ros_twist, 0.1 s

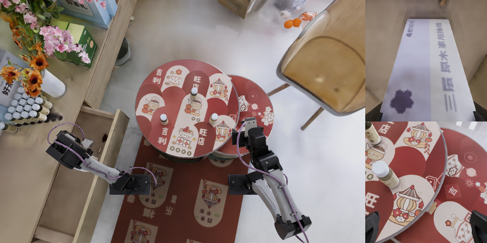R 241 -247 202, 70 12 -71, 17 -99 1, 88. L 129 601 -86, -35 8 -93, -26 -97 1, 55. Camera 6 31 1262, 25 0 -97, 0 -100 0

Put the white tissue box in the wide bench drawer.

right_twist: {linear: {x: 0.000, y: 0.000, z: 0.000}, angular: {x: 0.00, y: 0.00, z: 0.00}}
right_gripper: {position: 0.090}
left_twist: {linear: {x: 0.005, y: -0.002, z: 0.003}, angular: {x: 0.00, y: 0.00, z: 0.00}}
left_gripper: {position: 0.014}
